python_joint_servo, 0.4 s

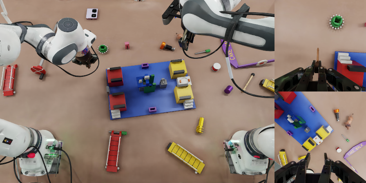R joints 20 -3 21 -110 -3 99 -13, 384 -197 341, -7 -16 -98, 84 -54 2, 41. L joints -20 -1 -14 -145 9 148 -52, 400 288 127, 7 4 -100, 19 -98 -3, 9. Camera -94 15 1027, 35 1 -94, 1 -100 -1
right.servo_j([0.355, -0.060, 0.371, -1.928, -0.052, 1.723, -0.235])
right.gripper.move(0.041)
left.servo_j([-0.346, -0.012, -0.236, -2.538, 0.165, 2.582, -0.909])
left.gripper.move(0.009)

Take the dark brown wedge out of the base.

right.servo_j([0.412, 0.035, 0.427, -1.896, -0.126, 1.761, -0.280])
right.gripper.move(0.036)
left.servo_j([-0.296, 0.069, -0.187, -2.576, 0.241, 2.716, -0.864])
left.gripper.move(0.000)
